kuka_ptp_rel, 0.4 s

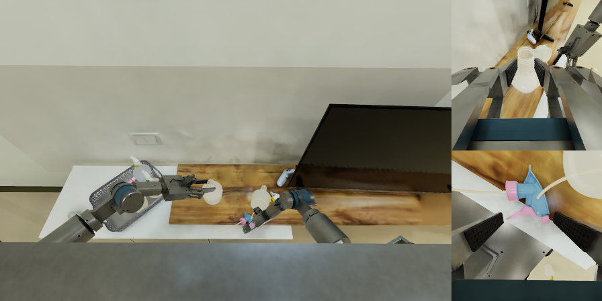R joints 121 -91 -117 -33 28 57 -19, 357 -130 13, 4 21 -98, 50 -85 -16, 92. L joints -88 -80 131 -95 -31 41 32, 456 63 240, 37 -68 -64, -88 -48 1, 34. Torso joints 12. Base. Camera 53 0 1040, 59 0 -81, 0 -100 0

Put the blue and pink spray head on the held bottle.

R: GRIP(76.2)
L: GRIP(28.0)
